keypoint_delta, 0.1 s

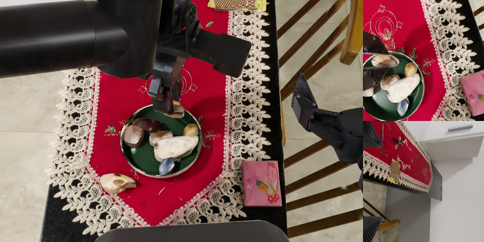R 214 676 478, -15 25 96, 99 2 15, 103. L -31 815 508, 2 100 2, -35 3 -94, 20. Camera 879, -1 87 50, 100 1 0

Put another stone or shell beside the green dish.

L483490533511500537502498498
